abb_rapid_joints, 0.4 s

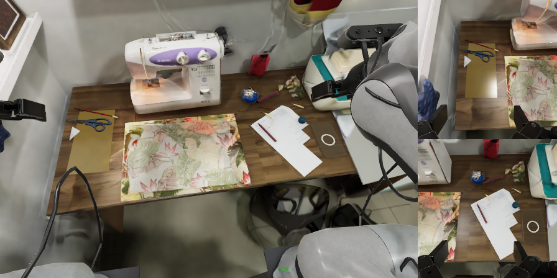R joints -3 -62 -8 -162 -3 127 -9, 355 -360 383, 48 0 -88, 1 -100 0, 88. L joints 4 -63 6 -161 0 126 8, 352 354 392, 48 -2 -88, -2 -100 1, 88. Camera -18 6 817, 54 -9 -84, -13 -99 3
T_ROB_R: MoveAbsJ [-3.2,-62.2,-7.8,-161.5,-3.1,127.5,-8.6], vmax, fine, tool0;
T_ROB_R: g_MoveTo 88.4;
T_ROB_L: MoveAbsJ [4.3,-62.9,5.9,-160.5,0.5,125.7,8.1], vmax, fine, tool0;
T_ROB_L: g_MoveTo 88.4;

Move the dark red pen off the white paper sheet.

T_ROB_R: MoveAbsJ [-0.5,-46.8,-8.3,-161.4,-4.6,137.0,-12.2], vmax, fine, tool0;
